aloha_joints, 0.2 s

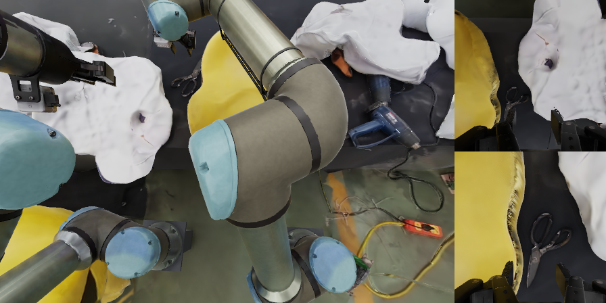R joints 117 -54 57 -106 -98 32, 660 204 240, 24 -2 -97, 8 100 0, 54. L joints 73 -126 113 -104 -82 -14, 374 315 406, 47 1 -88, 0 100 1, 45. Camera 73 2 750, 36 3 -93, 5 -100 -2
[1.280, -2.207, 1.974, -1.818, -1.432, -0.243, 0.52, 2.050, -0.935, 1.003, -1.851, -1.711, 0.559, 0.62]

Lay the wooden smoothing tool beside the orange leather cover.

[1.280, -2.207, 1.974, -1.818, -1.432, -0.243, 0.51, 1.993, -0.948, 1.023, -1.844, -1.683, 0.473, 0.62]
